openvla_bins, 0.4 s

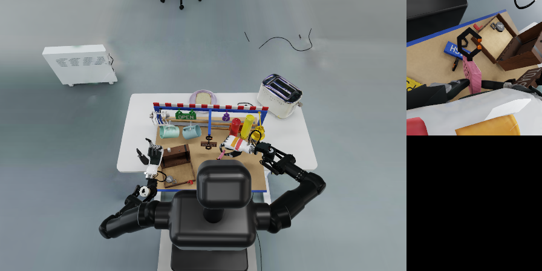R 108 98 1238, -62 61 49, -74 -67 -10, 12, tips -43 125 186, -51 167 198, -51 123 149, -71 125 142, -93 128 136. L -308 47 1139, -57 -68 -46, 49 -73 47, 63, tips -1 123 174, 1 206 183, 17 140 131, 32 150 122, 53 158 115. Camera 1299, 0 -51 -86

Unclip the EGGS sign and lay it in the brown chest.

126 144 110 76 114 154 0 128 128 128 128 128 128 128 128 128 128 128 128 128 128 128 162 137 105 163 89 156 184 128 128 128 128 128 128 128 128 128 128 128 128 128 128 128
